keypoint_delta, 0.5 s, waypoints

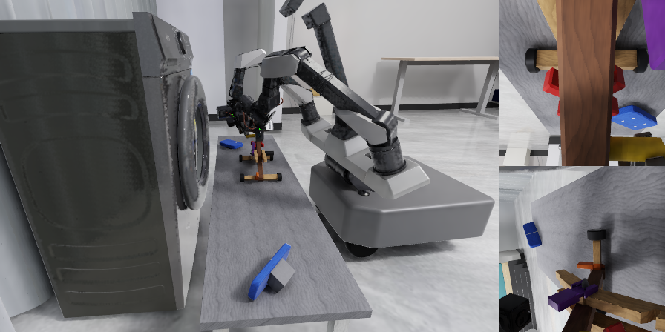R -8 324 1173, 28 49 -83, 0 86 51, 11. L 33 304 1158, -3 54 84, -100 1 -5, 19. Camera 770, 0 37 93, 100 1 0

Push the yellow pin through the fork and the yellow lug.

R505500500499509506499490495 L500500500519500501481500499
